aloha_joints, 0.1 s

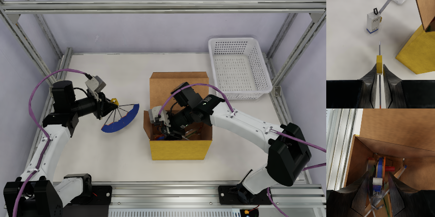R joints 45 87 66 -38 -39 -45, 185 3 168, -17 73 -66, 98 21 -2, 33. L joints 2 61 43 -14 52 17, 294 192 216, 56 -76 -34, -76 -63 15, 8. Camera -167 1 954, 51 1 -86, 0 -100 -1
[0.039, 1.071, 0.757, -0.236, 0.905, 0.296, 0.09, 0.783, 1.524, 1.156, -0.665, -0.685, -0.788, 0.40]

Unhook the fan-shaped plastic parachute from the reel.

[0.100, 1.029, 0.917, -0.275, 0.873, -0.204, 0.00, 0.781, 1.512, 1.302, -0.791, -0.696, -0.796, 0.39]
